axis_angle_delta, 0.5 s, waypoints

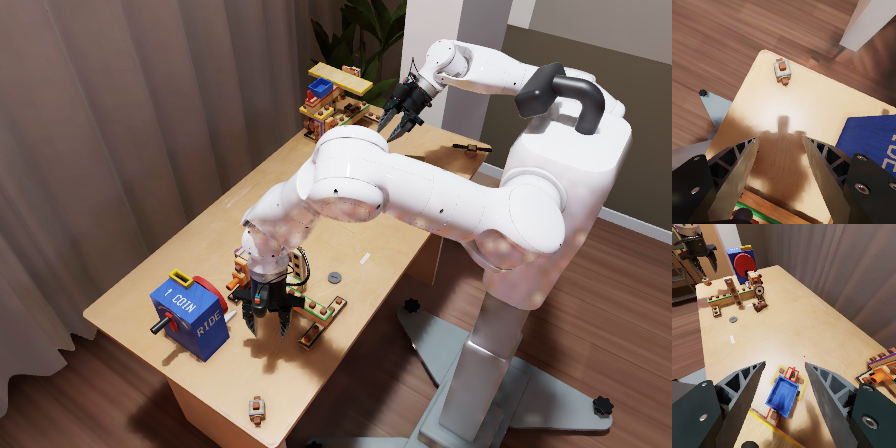R 460 -221 217, 36 61 -70, 86 -50 0, 49. L 374 401 101, -12 27 -95, 90 43 1, 50. Camera -79 816 1036, 39 -58 -71, -83 -56 0

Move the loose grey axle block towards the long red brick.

right position: 0.0 0.0 0.0; rotation: 0.25 0.69 0.68 0.1; gripper: 5.0
left position: -4.0 10.4 -4.2; rotation: 0.55 0.37 0.75 19.1; gripper: 5.0
